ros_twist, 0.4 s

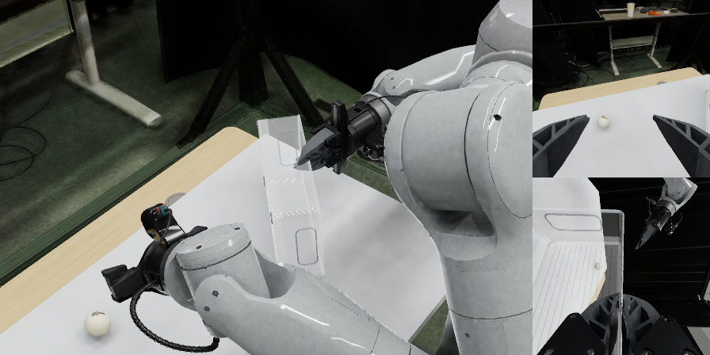R 357 -32 163, 17 98 -7, 6 6 100, 3. L 358 309 214, 78 -21 -59, -26 -96 -1, 79. Camera -180 710 931, 48 -58 -66, -77 -63 0

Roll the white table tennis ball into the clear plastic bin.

right_twist: {linear: {x: 0.000, y: 0.001, z: 0.064}, angular: {x: 0.00, y: 0.00, z: 0.00}}
right_gripper: {position: 0.000}
left_twist: {linear: {x: 0.000, y: 0.000, z: 0.000}, angular: {x: 0.00, y: 0.00, z: 0.00}}
left_gripper: {position: 0.079}
